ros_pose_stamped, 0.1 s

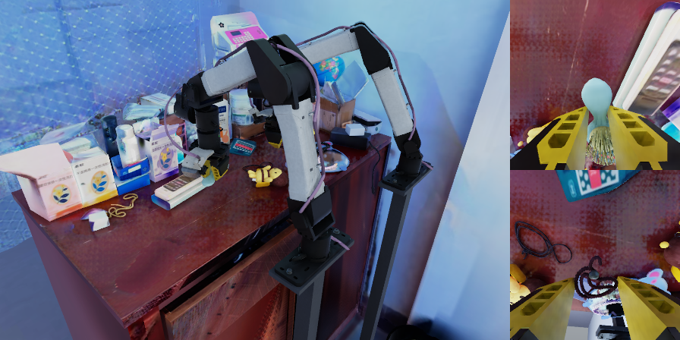R 343 -52 64, -1 -1 -100, 24 -97 1, 56. L 338 240 66, 1 -2 -100, 93 38 0, 24. Camera -322 770 564, 60 -63 -50, -73 -69 0
right_pose: {position: {x: 0.3426, y: -0.0518, z: 0.0638}, orientation: {x: 0.993, y: 0.120, z: -0.006, w: 0.005}}
right_gripper: {position: 0.0559}
left_pose: {position: {x: 0.3383, y: 0.2405, z: 0.0662}, orientation: {x: 0.558, y: 0.830, z: -0.005, w: 0.008}}
left_gripper: {position: 0.0242}

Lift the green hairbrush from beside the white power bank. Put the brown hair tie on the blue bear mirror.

right_pose: {position: {x: 0.3415, y: -0.0513, z: 0.0659}, orientation: {x: 0.993, y: 0.121, z: -0.008, w: 0.001}}
right_gripper: {position: 0.0452}
left_pose: {position: {x: 0.3376, y: 0.2425, z: 0.0692}, orientation: {x: 0.560, y: 0.828, z: -0.002, w: 0.001}}
left_gripper: {position: 0.0130}
